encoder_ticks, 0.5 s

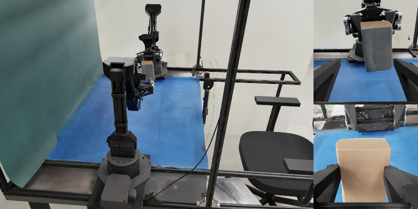R joints 3 -20 56 0 -24 4, -22 -75 242, -5 98 -20, 100 3 -8, 46. L joints 0 1 59 -1 -74 1, -3 53 234, 0 -99 17, -100 0 0, 72. Camera -200 1171 775, 9 -85 -52, -99 -10 0
2087,1824,2687,2053,1773,2091,46,2046,2055,2723,2036,1209,2055,72

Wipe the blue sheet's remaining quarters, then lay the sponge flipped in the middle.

2233,1791,2635,2051,2256,2223,25,2050,1651,2884,2045,1545,2050,73
